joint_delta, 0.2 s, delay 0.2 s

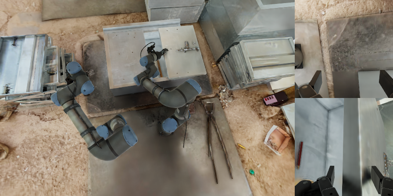R joints -61 -105 -109 -39 25 -2, 672 -330 280, 55 -73 -40, -1 -49 87, 59. L joints -60 -65 -105 -100 95 -60, 323 338 354, -5 7 -100, 100 -2 -5, 86. Camera -110 -13 1374, 30 -9 -95, -11 -99 5

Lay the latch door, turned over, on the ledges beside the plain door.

R502499498495503497504 L500500500500500500501
